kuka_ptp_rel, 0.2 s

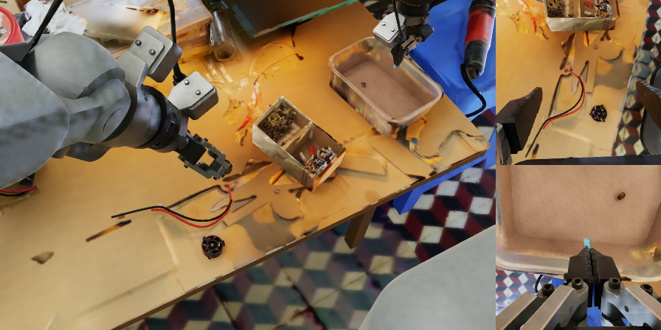R joints 29 46 -89 66 12 -6 -65, 553 -362 77, 1 -8 -100, 97 25 -1, 4. L joints -70 -48 121 -114 -90 19 18, 430 91 225, 16 -44 -88, -94 -34 0, 79. Camera 29 231 845, 48 -25 -84, -45 -89 0

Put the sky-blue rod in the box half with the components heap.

R: PTP_REL {A1 -0.29, A2 -0.26, A3 1.12, A4 0.25, A5 -0.80, A6 -0.20, A7 -0.58}
R: GRIP(0.0)
L: GRIP(80.3)
